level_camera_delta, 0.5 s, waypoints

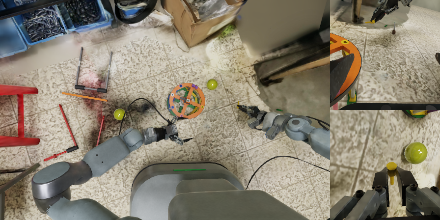R 497 973 63, -48 79 38, -54 -61 58, 12. L 211 905 -47, 97 20 16, 21 -25 -94, 100. Camera 1105, 9 100 5, 100 -9 0

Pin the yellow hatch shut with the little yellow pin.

R417465497471543541488 L500500500500500500499
